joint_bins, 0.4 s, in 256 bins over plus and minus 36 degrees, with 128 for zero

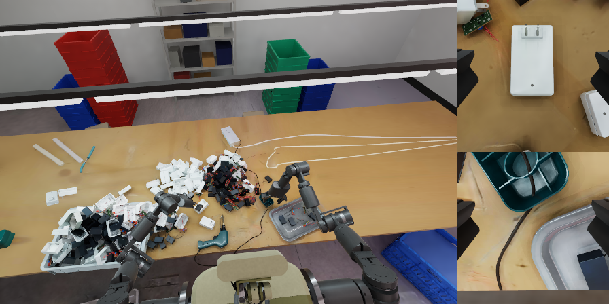R joints -37 83 73 -59 27 103 21, 562 -240 75, 9 15 -99, -12 -98 -16, 75. L joints -127 -78 133 -91 -35 78 1, 594 211 96, 37 -38 -85, -72 -70 0, 76. Camera -98 48 1245, 69 -4 -73, -9 -100 -3

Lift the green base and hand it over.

141 134 113 147 127 108 62 254 128 128 128 128 128 128 128 254
